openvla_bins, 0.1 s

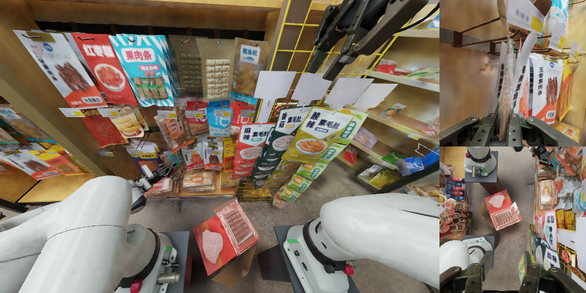R 206 -154 249, -20 72 67, -10 -69 71, 49. L -317 121 854, 72 -53 45, 69 45 -57, 12. Camera 1217, 3 -72 -70

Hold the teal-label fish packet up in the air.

128 128 128 128 128 128 145 128 128 128 128 128 128 0
